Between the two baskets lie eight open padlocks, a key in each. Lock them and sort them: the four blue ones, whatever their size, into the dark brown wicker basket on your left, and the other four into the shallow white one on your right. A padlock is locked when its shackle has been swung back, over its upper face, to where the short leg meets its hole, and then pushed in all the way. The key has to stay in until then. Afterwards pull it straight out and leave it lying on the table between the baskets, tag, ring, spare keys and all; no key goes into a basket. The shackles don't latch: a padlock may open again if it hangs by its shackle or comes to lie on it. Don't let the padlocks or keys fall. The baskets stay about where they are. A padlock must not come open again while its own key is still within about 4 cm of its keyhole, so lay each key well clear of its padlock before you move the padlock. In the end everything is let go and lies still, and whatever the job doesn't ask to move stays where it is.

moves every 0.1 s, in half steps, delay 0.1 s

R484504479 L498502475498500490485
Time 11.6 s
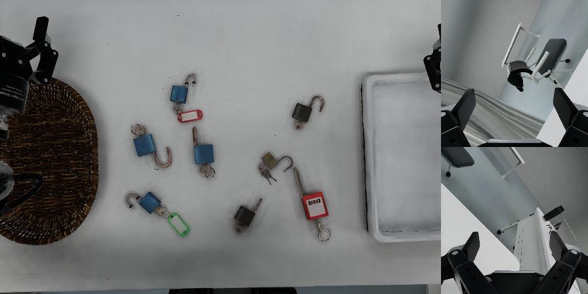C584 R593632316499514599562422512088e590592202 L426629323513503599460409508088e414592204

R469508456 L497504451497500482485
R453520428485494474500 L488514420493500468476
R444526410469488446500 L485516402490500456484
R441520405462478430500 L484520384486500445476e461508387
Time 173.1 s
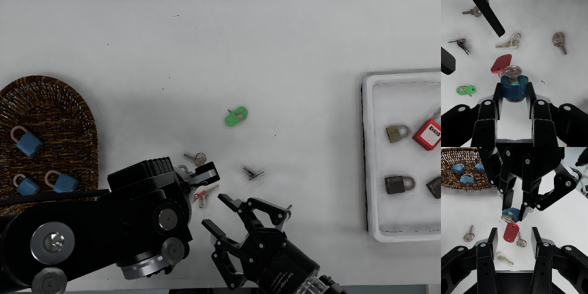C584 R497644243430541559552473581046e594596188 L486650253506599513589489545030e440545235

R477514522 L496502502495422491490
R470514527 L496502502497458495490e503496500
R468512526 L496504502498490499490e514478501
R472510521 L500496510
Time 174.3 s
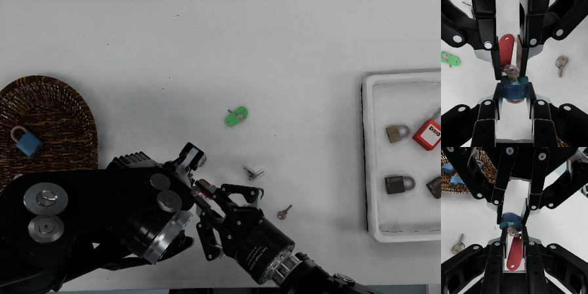C584 R490648250431541560553472580020e586599192 L484650253505599512560487579030e440545235

R495500493 L507500498
R495500493 L507500498
R497500495 L507500498
R497500495 L507498498
R495500493 L507498498
R495500493 L507500498
R497500495 L507500498
R497500495 L507498498
R495500493 L505498497
R495500493 L505500497
R497500495 L507500498
R495498496 L507500498
R499496492 L507500498
R503494487 L507498498
R511490480 L504498498
R516486477
R520482472 L496502505
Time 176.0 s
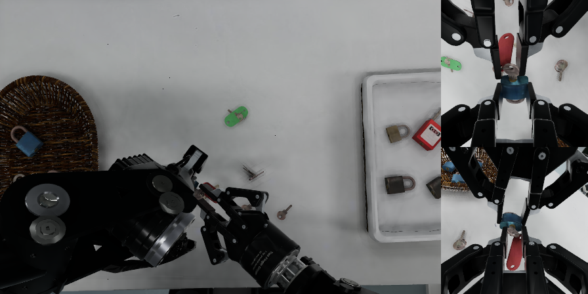C584 R492648248431542559552472580020e588598191 L486650252506599511561487579030e440545235

R523480469 L496500505
R514488480 L496500502
R510500498 L495502496
R501500498 L497502497
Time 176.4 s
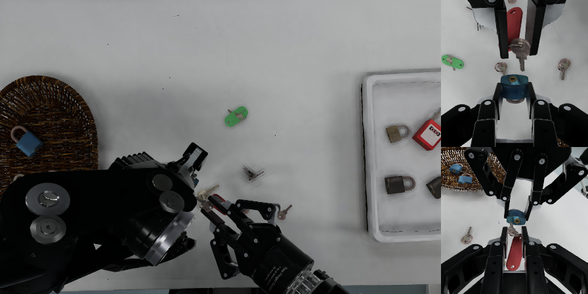C584 R495645244430541559552473581020e593596189 L486650253506599512560486579030e441545235

hold
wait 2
R532514527493508502509
R561528555487518503500
R583540576484526500500
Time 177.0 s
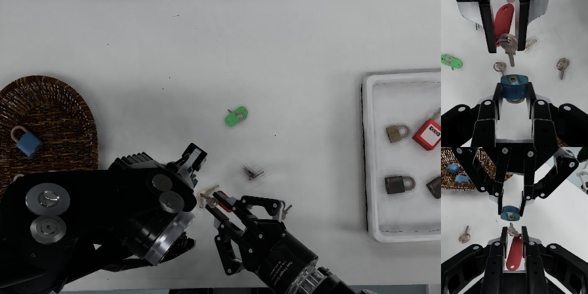C584 R499647247432542560556477580020e594596189 L485650253506599512560487579030e441545235

R583538579483528502500
R587538580485532503500
R586538578483536504500
R576544581482536506500
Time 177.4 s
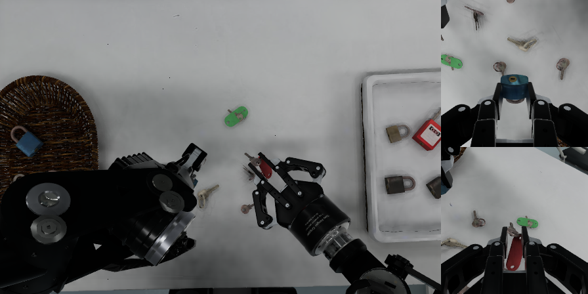C584 R517655263446549568573488567020e594595190 L485650253506599512560487579030e441545235

R566546583484534507500
R532552578489528507500
R500556570493522505500
R478546549493514505500
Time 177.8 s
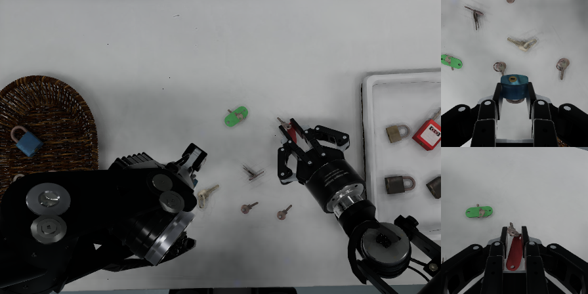C584 R529667279460555573587497549020e587598194 L485650253506599512560487579030e441545235

R475536539496510505500
R482518522499504502515
R489504507500500500515
R497498503502500501510
